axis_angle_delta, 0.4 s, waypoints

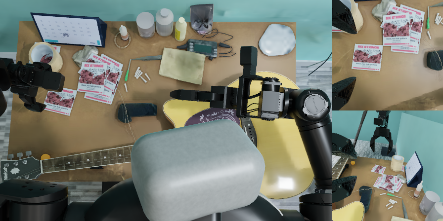R 313 8 272, 13 84 -52, 14 -54 -83, 36. L 340 402 125, 0 -16 -99, -99 13 -2, 85. Camera 99 31 1308, 16 1 -99, 4 -100 0

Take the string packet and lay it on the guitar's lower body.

right position: 0.0 0.0 0.0; gripper: 3.6
left position: -0.3 -0.2 -12.9; rotation: 0.69 0.13 -0.71 4.3; gripper: 9.1
